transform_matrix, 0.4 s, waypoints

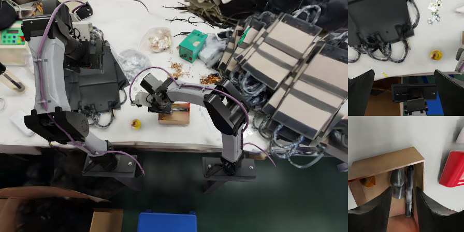R 259 33 50, 25 23 -94, 97 -2 25, 33. L 276 300 300, 45 -2 -89, -4 -100 1, 87. Camera -198 -39 838, 47 3 -88, 4 -100 -2
right matrix: -0.037 0.967 0.251 0.259 0.972 -0.024 0.234 0.033 0.232 0.253 -0.939 0.050; gripper: 0.033
left matrix: 0.890 -0.035 0.454 0.276 -0.029 -0.999 -0.021 0.300 0.454 0.006 -0.891 0.300; gripper: 0.087

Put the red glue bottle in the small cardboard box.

right matrix: 0.224 0.935 0.274 0.254 0.926 -0.292 0.239 -0.011 0.303 0.200 -0.932 0.154
left matrix: 0.816 -0.513 0.266 0.306 -0.482 -0.858 -0.177 0.208 0.319 0.016 -0.948 0.239
